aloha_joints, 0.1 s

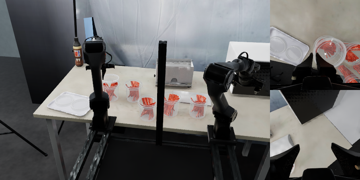R joints -35 55 -34 4 40 -6, 200 -428 193, 50 -30 -81, -52 -85 0, 100. L joints 13 85 -58 0 65 -1, 259 364 157, 9 1 -100, 27 -96 1, 10. Camera -966 -34 836, 85 14 -52, 16 -99 0
[0.229, 1.479, -1.012, 0.004, 1.142, -0.022, 0.10, -0.613, 0.964, -0.590, 0.069, 0.695, -0.107, 1.00]

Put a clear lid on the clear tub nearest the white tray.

[0.193, 1.492, -1.022, -0.008, 1.133, -0.028, 0.00, -0.613, 0.964, -0.590, 0.069, 0.695, -0.107, 1.00]
